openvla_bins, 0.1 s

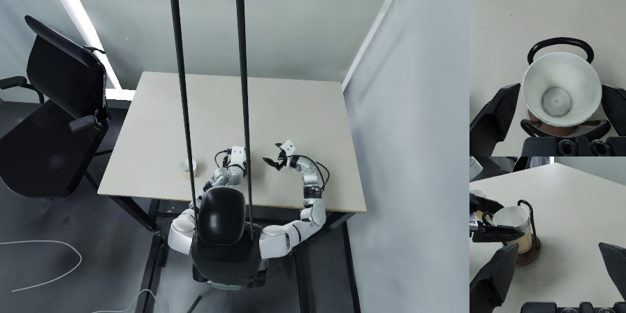R 151 -17 1034, -73 -36 59, 65 -65 40, 82. L 14 5 1074, 6 -40 92, 99 10 -2, 81. Camera 1029, 1 -51 -86

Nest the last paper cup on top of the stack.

128 128 128 128 128 128 255 128 128 127 128 128 129 255
